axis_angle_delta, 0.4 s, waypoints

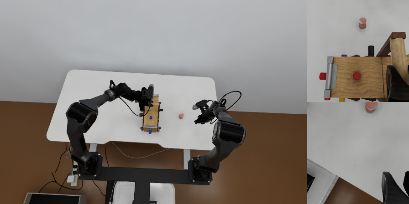R 273 -318 192, 11 16 -98, 50 -86 -9, 20. L 334 -13 262, 1 -62 -78, -100 1 -2, 15. Camera -146 -27 1200, 47 0 -89, 5 -100 2

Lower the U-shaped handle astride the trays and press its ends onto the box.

right position: 0.0 0.0 0.0; rotation: 0.21 0.50 -0.84 0.2; gripper: 2.1
left position: 0.1 0.1 -1.8; rotation: 0.44 0.83 -0.35 0.9; gripper: 0.0
